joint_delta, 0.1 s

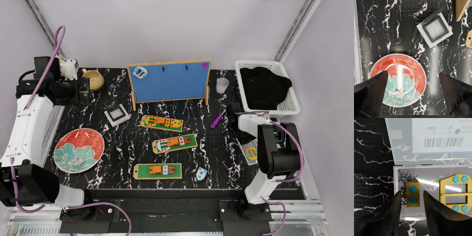R joints 5 102 54 -34 44 76, 312 -372 26, 17 -68 -71, -97 -25 1, 31. L joints 7 85 88 -55 4 5, 356 340 251, 62 1 -78, 1 -100 0, 77. Camera -124 -21 889, 54 -2 -84, 0 -100 2

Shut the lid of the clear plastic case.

R501497503490500501501 L500500500500500500501
